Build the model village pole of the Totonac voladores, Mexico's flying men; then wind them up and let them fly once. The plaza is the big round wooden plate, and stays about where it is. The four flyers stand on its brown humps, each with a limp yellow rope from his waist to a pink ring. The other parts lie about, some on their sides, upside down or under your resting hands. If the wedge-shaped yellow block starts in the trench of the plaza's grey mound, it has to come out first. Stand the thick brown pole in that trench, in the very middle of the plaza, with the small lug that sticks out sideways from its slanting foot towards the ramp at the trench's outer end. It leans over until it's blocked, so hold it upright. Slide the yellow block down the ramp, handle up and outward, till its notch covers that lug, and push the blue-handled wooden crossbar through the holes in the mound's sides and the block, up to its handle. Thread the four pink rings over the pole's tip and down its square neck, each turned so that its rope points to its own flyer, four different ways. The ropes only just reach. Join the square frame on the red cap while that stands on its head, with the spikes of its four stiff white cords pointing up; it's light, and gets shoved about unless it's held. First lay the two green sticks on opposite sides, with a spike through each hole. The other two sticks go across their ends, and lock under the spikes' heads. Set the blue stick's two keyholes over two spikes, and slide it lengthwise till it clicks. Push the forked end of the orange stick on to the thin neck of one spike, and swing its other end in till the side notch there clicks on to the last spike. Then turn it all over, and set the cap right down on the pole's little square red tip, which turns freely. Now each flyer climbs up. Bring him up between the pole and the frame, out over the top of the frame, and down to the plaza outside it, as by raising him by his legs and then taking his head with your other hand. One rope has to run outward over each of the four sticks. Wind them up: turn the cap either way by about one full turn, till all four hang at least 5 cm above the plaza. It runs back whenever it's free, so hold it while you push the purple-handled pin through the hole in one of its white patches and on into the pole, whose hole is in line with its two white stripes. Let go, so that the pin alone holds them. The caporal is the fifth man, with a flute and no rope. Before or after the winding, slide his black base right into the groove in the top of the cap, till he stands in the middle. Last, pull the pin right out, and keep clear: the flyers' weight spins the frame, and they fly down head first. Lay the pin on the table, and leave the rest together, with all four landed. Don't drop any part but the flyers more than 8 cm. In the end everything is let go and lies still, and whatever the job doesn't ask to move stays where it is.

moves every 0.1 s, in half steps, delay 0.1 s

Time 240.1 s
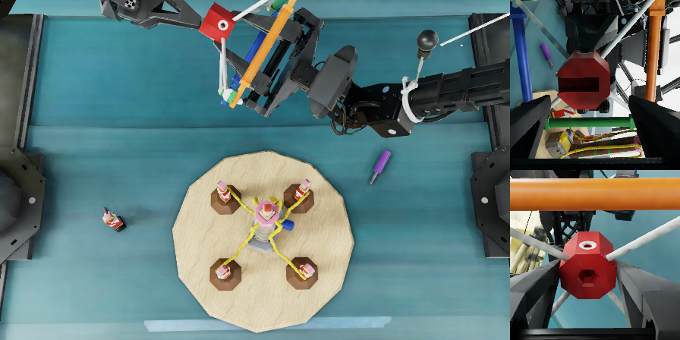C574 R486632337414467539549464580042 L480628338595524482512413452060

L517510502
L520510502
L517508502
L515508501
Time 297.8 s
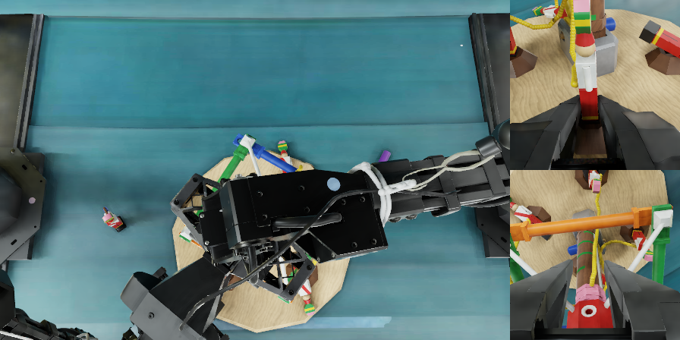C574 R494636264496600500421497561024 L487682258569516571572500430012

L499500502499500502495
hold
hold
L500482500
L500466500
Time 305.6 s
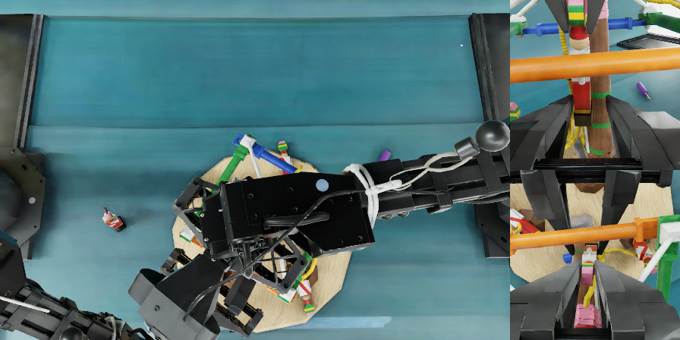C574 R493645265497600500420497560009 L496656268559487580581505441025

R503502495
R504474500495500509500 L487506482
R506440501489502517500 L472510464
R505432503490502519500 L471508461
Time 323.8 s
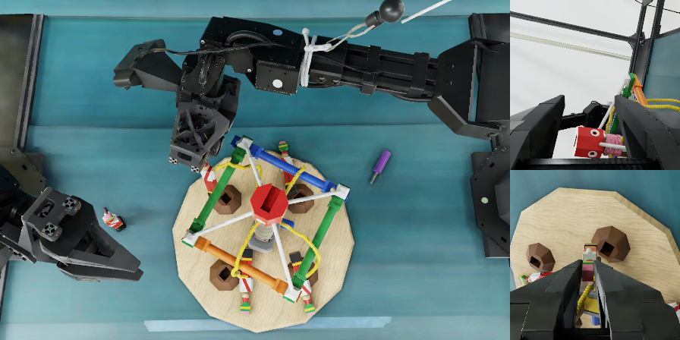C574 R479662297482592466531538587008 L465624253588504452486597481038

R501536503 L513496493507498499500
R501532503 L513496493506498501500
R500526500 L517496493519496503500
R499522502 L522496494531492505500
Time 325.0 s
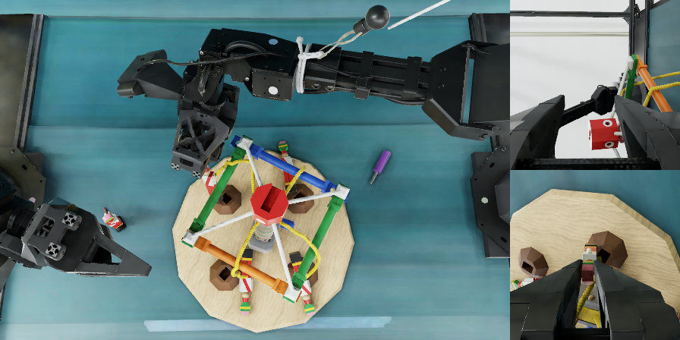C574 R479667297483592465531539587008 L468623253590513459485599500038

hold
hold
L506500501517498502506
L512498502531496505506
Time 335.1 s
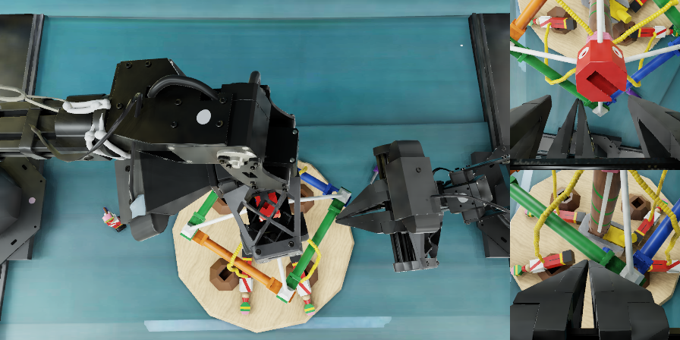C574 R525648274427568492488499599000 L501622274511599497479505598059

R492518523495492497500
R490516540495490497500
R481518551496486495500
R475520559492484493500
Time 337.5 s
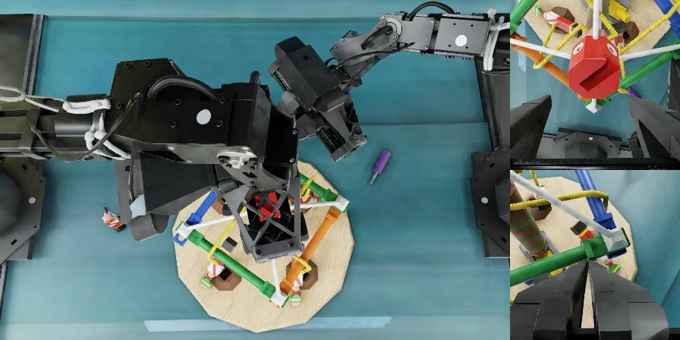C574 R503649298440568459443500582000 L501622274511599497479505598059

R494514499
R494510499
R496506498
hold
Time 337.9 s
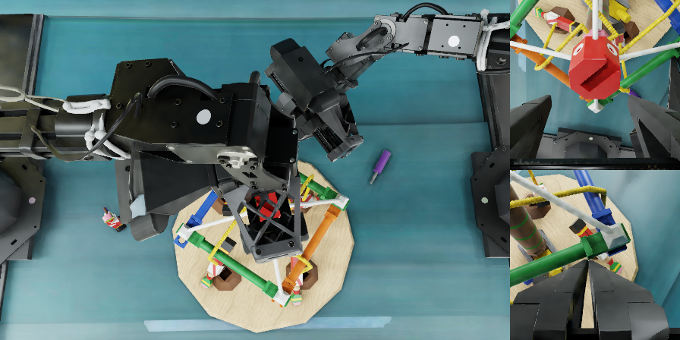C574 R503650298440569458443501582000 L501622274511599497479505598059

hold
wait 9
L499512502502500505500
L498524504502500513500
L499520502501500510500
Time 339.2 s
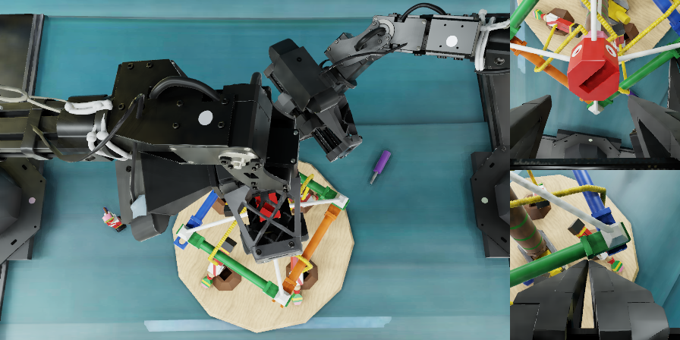C574 R502650298441568458443501582000 L500624274509600497478504598059

L499516502502498508500
L500516504502498508500
L501518503501500510500
L502512501
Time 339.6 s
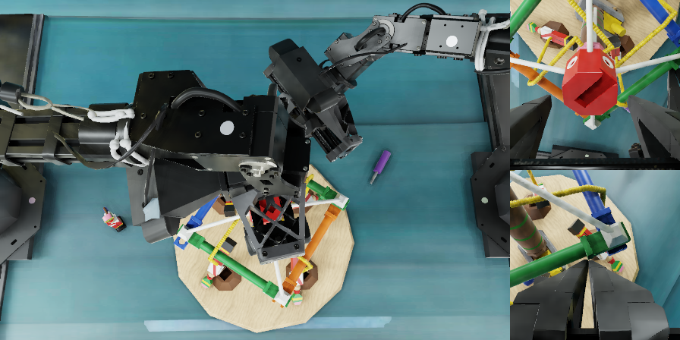C574 R502650298441568458443502582000 L500627274503600499478502598059

L502508501
L502508501
L501514503
L499516502
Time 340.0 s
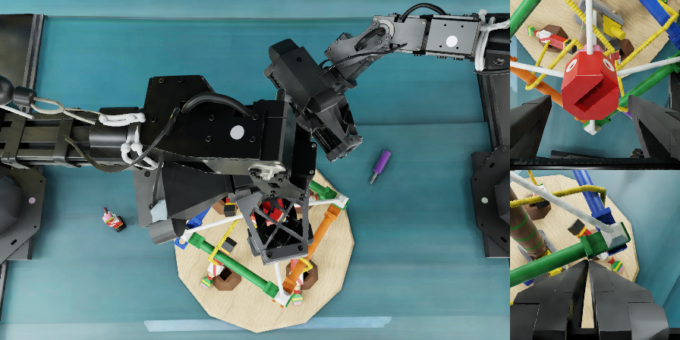C574 R502650298441568458443502582000 L501629274501600499478501598059

L498512504
L496506503
L495502502
L495498502
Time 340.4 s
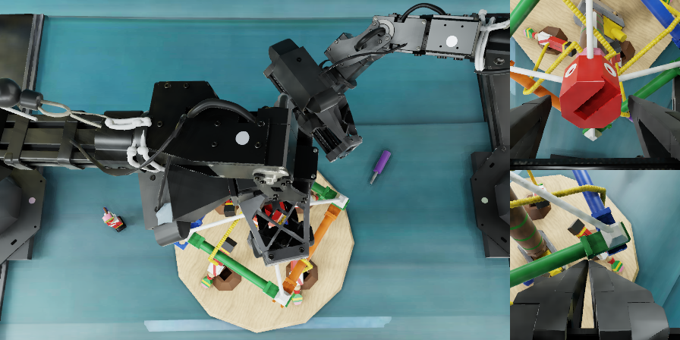C574 R502650298441568458443501582000 L501631274501600499478501598059

L495496502
L496494503
L496494503
L496492503
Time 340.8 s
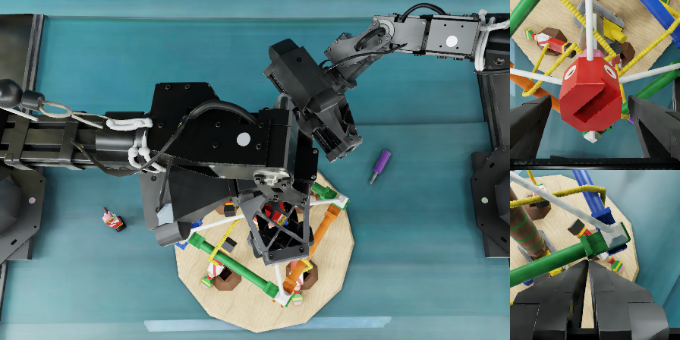C574 R502650298441568458443501582000 L501631274500600499478501598059

L497494501
L497496501
hold
hold
hold
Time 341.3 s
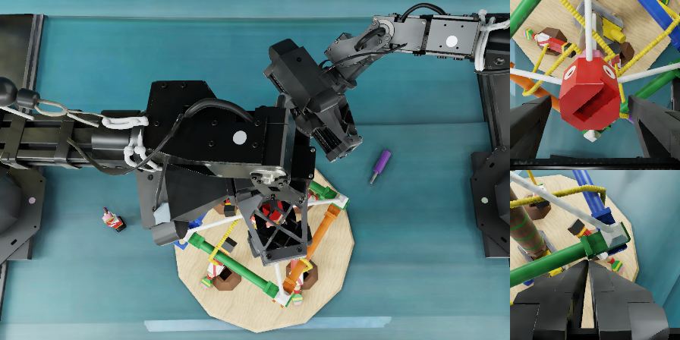C574 R502650298441568458443502582000 L500631274501600499478501598059

hold
L500500500500500500474
L500500500500500500474
L501500503500500500485
L500500500500500500491
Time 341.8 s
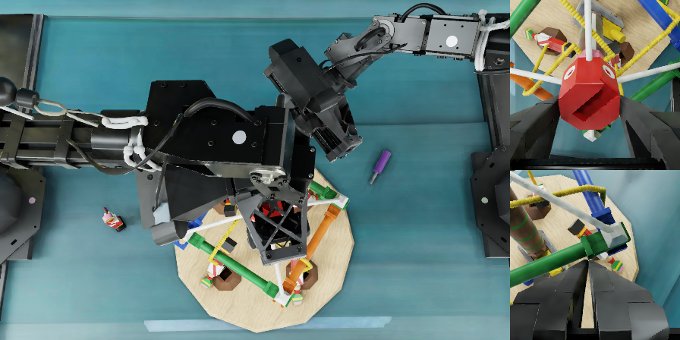C574 R502650298441568458443502582000 L500631274501600499478501598042

L500500500500500500491
L500500500500500500492
R504484522
R506468549
R509460575499500502514
R513466589499502502506 L503500499
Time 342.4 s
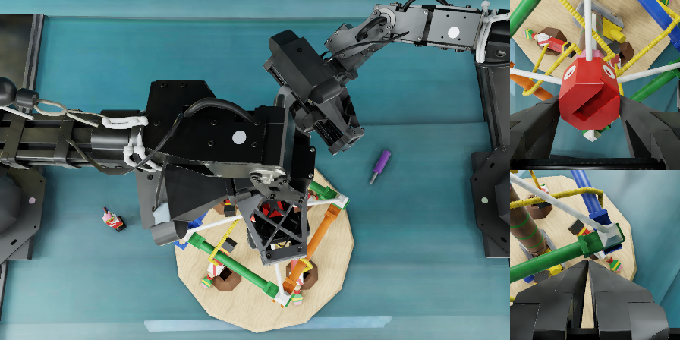C574 R503647301442568456442502581002 L500631274501600499478501598042

R513474580
R532500554501494503500 L501500498500490500490
R551524532501488503507 L501500498500480500490
R565542524496488503507 L501500498500474500490
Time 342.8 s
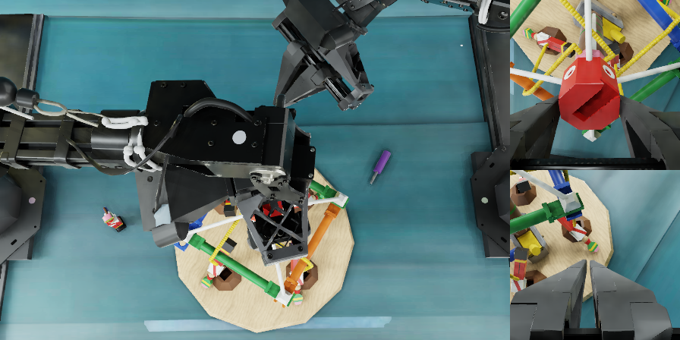C574 R506645313442568455440501580004 L500631274501600499475501597042

R549532515496494500500 L501500498500482500490
R551532512497494501510 L501500498500474500490
R559536505496488503510 L501500498500460500490
R570542506495486504506 L501500498500450500490
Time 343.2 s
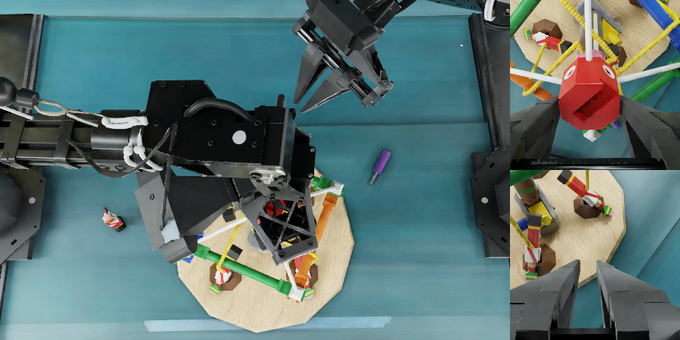C574 R515652315445567450435502576015 L500631274501600499458501591042

R553528508496494503500 L501500498500466500490
R551530507496494503510 L501500498498458499490
R558536502498490504509 L500500496498440499490
R571544504495488504505 L499500497500428500490
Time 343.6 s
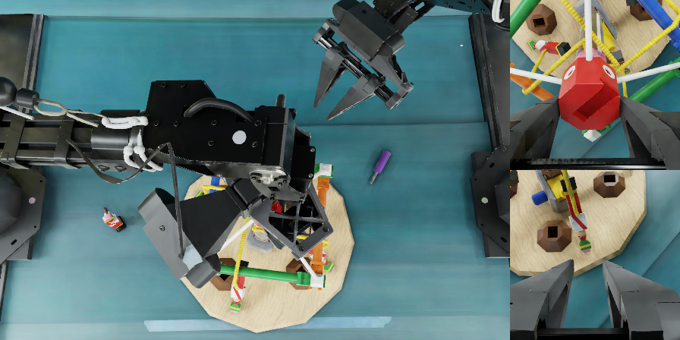C574 R524658315447565446429502571025 L501631274501600499433502575042

R553532508496494503500 L501500498500454500490
R554536504496492500507 L499500497500454500490
R561546501496488500506 L500500496498440499490
R573554503493486501500 L500500496498428499490
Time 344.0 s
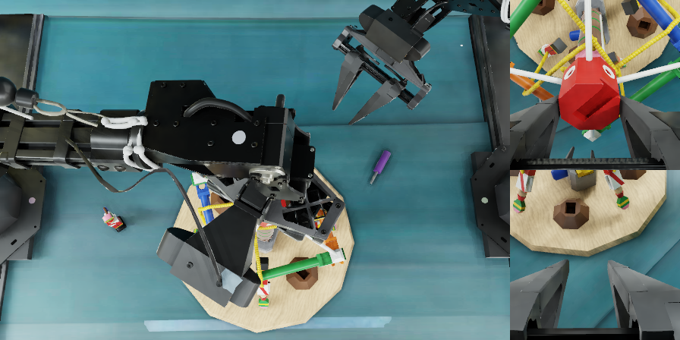C574 R533663316449564442425500566031 L501631274502600500411502545042

R554538504494492499500 L500500496500454500490
R555540500494492499500 L499502493499454502490
R563546498495488502500 L501500494498440499490
R575554500493486501500 L503500495498430499490
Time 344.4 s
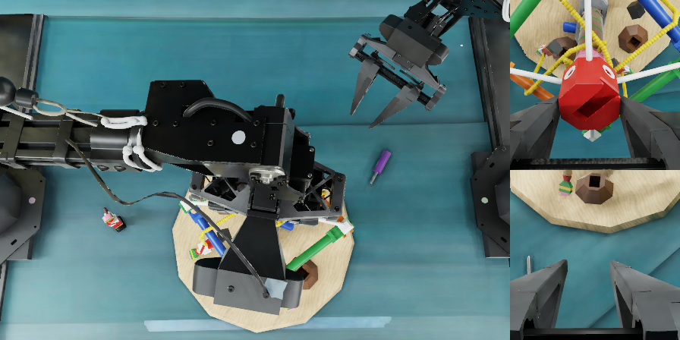C574 R542670317453562438420500560033 L501631274502600501400502509042

R557538499494492499500 L502500492498454499490
R552536496494492499500 L502500492498454499490
R552536492494490499500 L504500493498450499490
R554538493493492501500 L504500493498450499490
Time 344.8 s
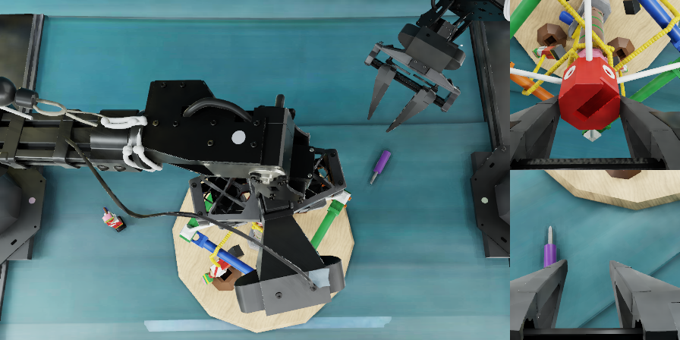C574 R551677318457561434416500555033 L501631274502600501404502473042

R547532493493494501500 L504500493500456500490
R539526491494494499500 L505500491500468500490
R528522486494496499500 L506502494500466500490
R519520481496496500500 L506500494499464497490
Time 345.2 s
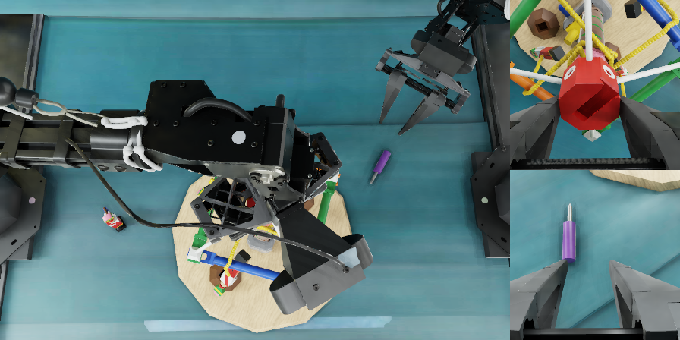C574 R557682319459560432414500552033 L501631274501600501415501447042

R515520481 L506502494499466497490
R512518482 L506502494500468500490
R511518479 L504500493500470500490
R511518479496498500500 L506502494500470500490
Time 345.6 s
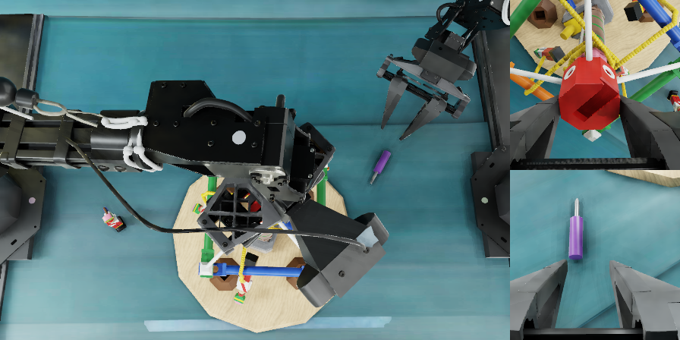C574 R558685318459560431414500551033 L501631274501600501429502430042

R510516481496496500500 L507502492501474498490
R510508482494496499500 L507502492499442497490
R509504484 L506500494499408497490
R509504484 L506500494498390499490
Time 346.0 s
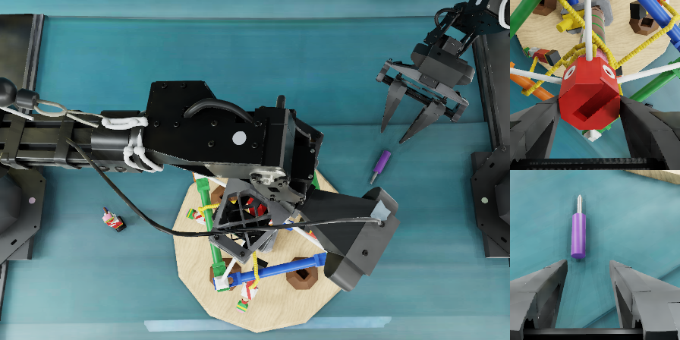C574 R558687317460560431414500550033 L501631274501600502454502411042

R509502484 L506502494500388500490
R509502484 L507502495500390500490
R507502488 L507502495500388500490
R506502494 L506502497501388498490
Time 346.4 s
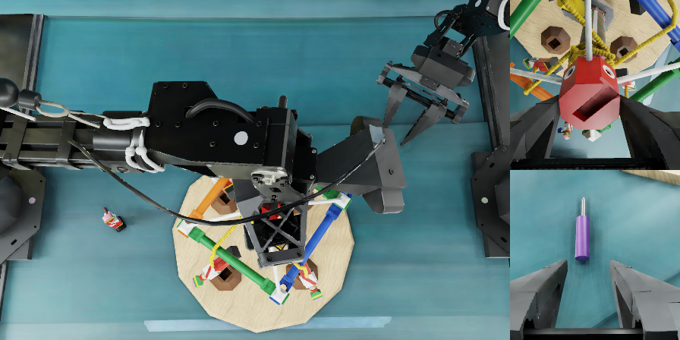C574 R559687316460559430413501550033 L502631274499600501526501404042

R503500495 L507500499501388498490
L507500499501388498490
L507500499501388498490
L506500501500386500490
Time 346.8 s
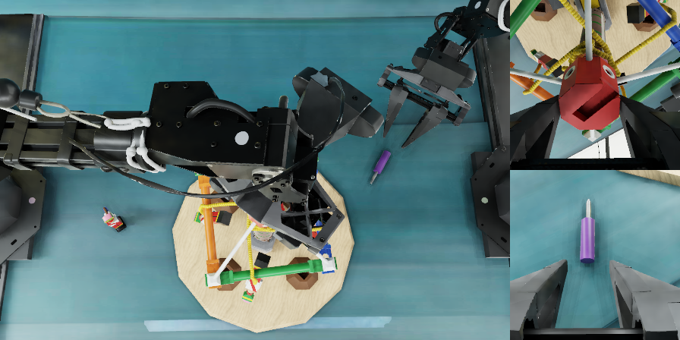C574 R559687315461559429413502549033 L502631274499600500585501447042

L506500501500386500490
L505502503502386501490
L506502506502386501490
L506502506502400501490
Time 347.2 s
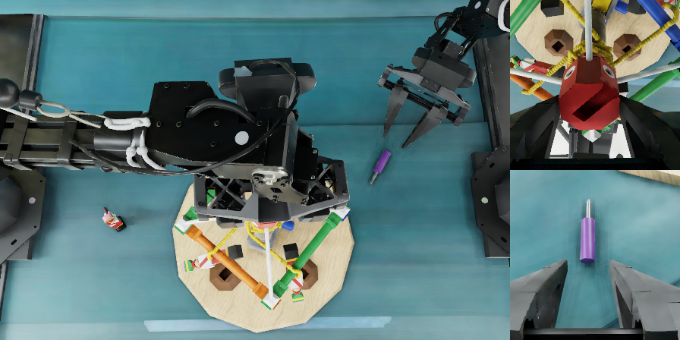C574 R559687315461559429413502549033 L501631274499600499598501519042

L503502506502412501490
L503502506502432501490
L502502505502448501490
L500502504502472501490
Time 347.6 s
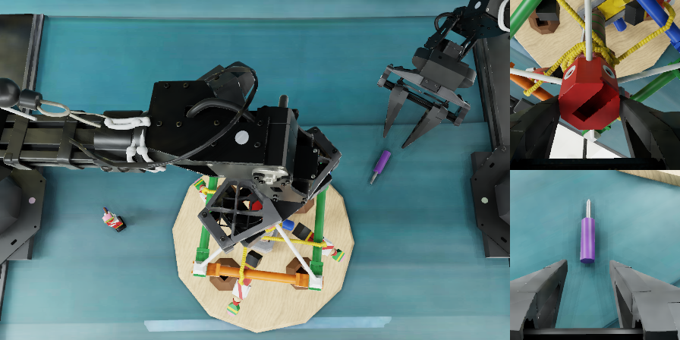C574 R559687315461559429413502549033 L501631274499600499575502566042

L502502505502488501490
hold
L500502504
L501502503
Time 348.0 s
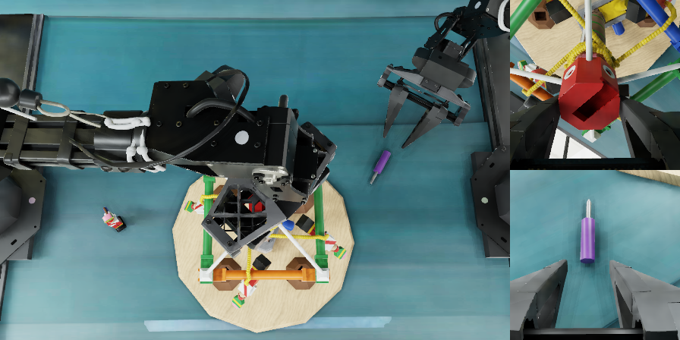C574 R559687315461559429413502549033 L501631274499600499570501571042

hold
hold
hold
hold
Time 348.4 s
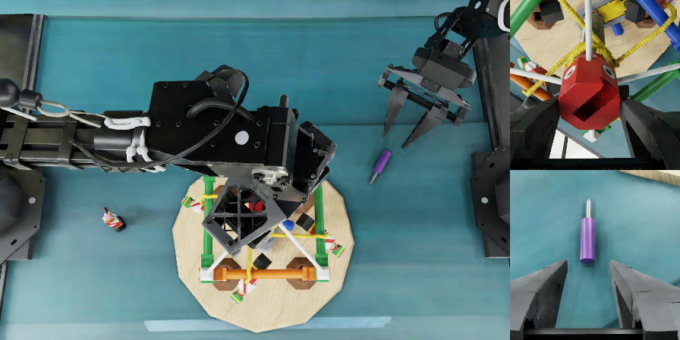C574 R559687315461559429413502549033 L501631275499600499569501572042

hold
hold
hold
hold
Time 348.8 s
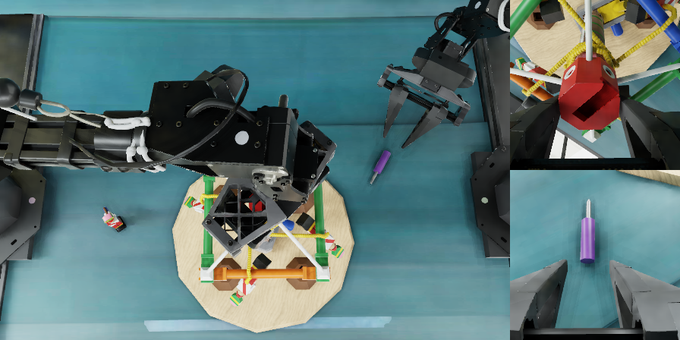C574 R559687315461559429413502549033 L501631275499600499569501572042

hold
hold
hold
hold
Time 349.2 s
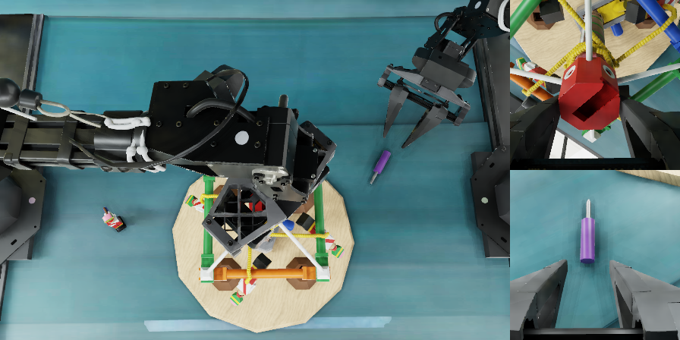C574 R559687315461559429413502549033 L501631275499600499569501572042

R492514485502502501500
R486530467
R482532465
R487528470
R490522481
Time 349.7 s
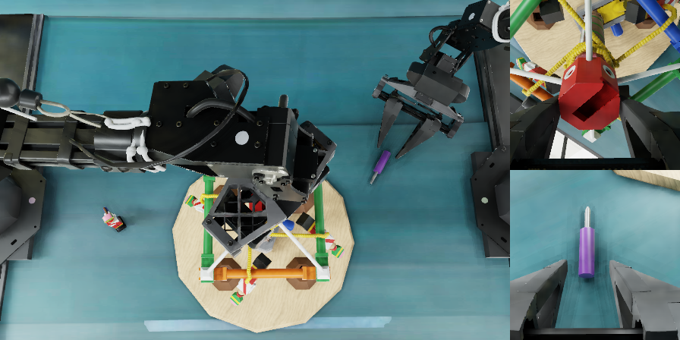C574 R557690310460559430413500550033 L501631275499600499569501572042

R496518486
R498512492
R499510493
R501508494
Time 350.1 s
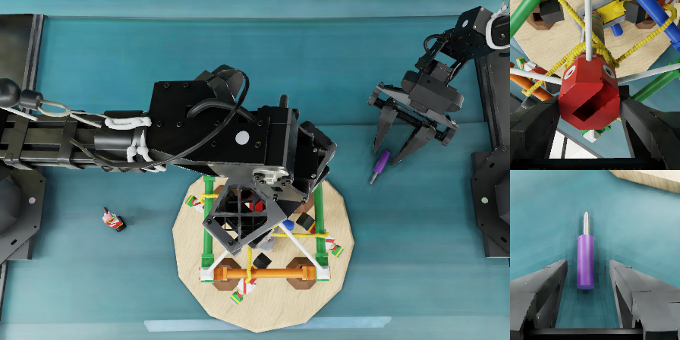C574 R555692308459560431413500550033 L501631275499600499569501572042

R502508496
R504508497498500499473
R504508497498502499473
R504506497498502499486
